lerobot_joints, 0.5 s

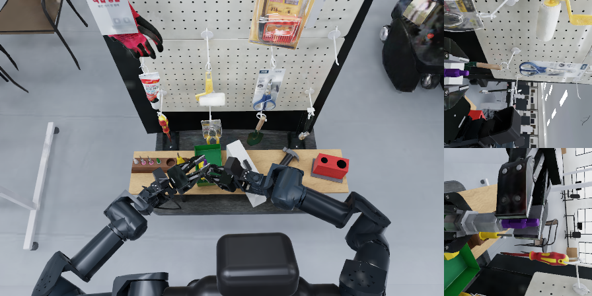R joints -43 -32 65 -111 -53 30 -1, 438 118 275, 38 85 -37, 91 -41 -1, 20. L joints 0 63 -25 -124 54 -3 -15, 435 123 364, 57 -82 0, -82 -57 0, 29. Camera 15 48 1322, 44 1 -90, -1 -100 -2
{"right_j1.pos": -42.8, "right_j2.pos": -32.2, "right_j3.pos": 65.2, "right_j4.pos": -111.1, "right_j5.pos": -53.0, "right_j6.pos": 30.0, "right_j7.pos": -0.6, "right_grip.pos": 19, "left_j1.pos": 0.5, "left_j2.pos": 63.4, "left_j3.pos": -25.1, "left_j4.pos": -123.5, "left_j5.pos": 53.6, "left_j6.pos": -3.5, "left_j7.pos": -14.6, "left_grip.pos": 27}

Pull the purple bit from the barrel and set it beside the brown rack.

{"right_j1.pos": -42.8, "right_j2.pos": -32.2, "right_j3.pos": 65.2, "right_j4.pos": -111.1, "right_j5.pos": -53.0, "right_j6.pos": 30.0, "right_j7.pos": -0.6, "right_grip.pos": 0, "left_j1.pos": 0.3, "left_j2.pos": 63.5, "left_j3.pos": -25.1, "left_j4.pos": -123.5, "left_j5.pos": 53.6, "left_j6.pos": -3.1, "left_j7.pos": -14.4, "left_grip.pos": 0}
